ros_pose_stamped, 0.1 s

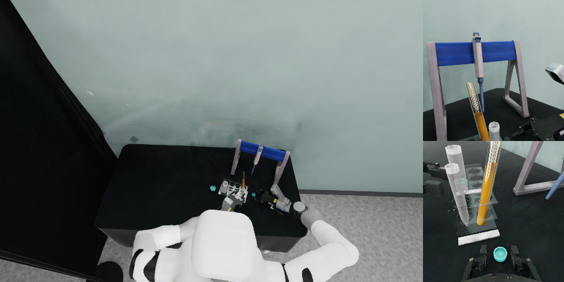R 471 -216 31, 45 81 -37, 87 -49 -1, 37. L 432 -109 110, 83 -55 -7, -55 -83 0, 33. Camera -94 24 1215, 63 4 -78, 9 -100 1
right_pose: {position: {x: 0.4710, y: -0.2165, z: 0.0307}, orientation: {x: -0.717, y: -0.413, z: -0.482, w: 0.287}}
right_gripper: {position: 0.0372}
left_pose: {position: {x: 0.4324, y: -0.1092, z: 0.1099}, orientation: {x: 0.701, y: -0.214, z: 0.652, w: 0.196}}
left_gripper: {position: 0.0329}

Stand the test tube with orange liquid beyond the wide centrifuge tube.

right_pose: {position: {x: 0.4728, y: -0.2186, z: 0.0599}, orientation: {x: -0.717, y: -0.409, z: -0.486, w: 0.288}}
right_gripper: {position: 0.0378}
left_pose: {position: {x: 0.4199, y: -0.0843, z: 0.1159}, orientation: {x: 0.705, y: -0.223, z: 0.642, w: 0.200}}
left_gripper: {position: 0.0333}
